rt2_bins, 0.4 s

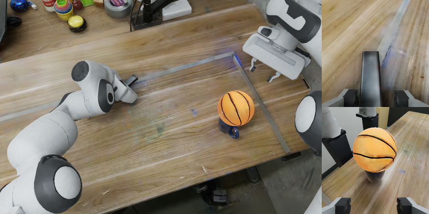R 540 -481 204, -35 54 -77, 84 55 1, 53. L 750 -34 25, 20 -46 -87, -91 -41 1, 41. Camera 148 8 1014, 42 -14 -90, -31 -95 0

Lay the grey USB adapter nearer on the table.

0 128 128 128 128 128 128 76 128 127 127 129 128 128 179
